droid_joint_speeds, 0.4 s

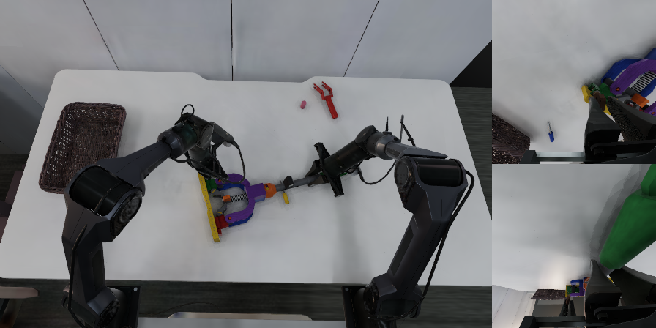R joints -3 124 -68 37 53 45, 337 -209 21, -12 52 -84, -96 -26 -2, 21. L joints -30 119 -81 -1 57 11, 337 103 81, -2 -1 -100, -66 -76 2, 24. Camera -9 15 903, 41 -3 -91, -1 -100 3

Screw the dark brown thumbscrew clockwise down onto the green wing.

[0.00, 0.00, 0.00, 0.00, 0.00, 0.00, 1.00, 0.00, 0.00, 0.00, 0.00, 0.00, 0.00, 0.76]
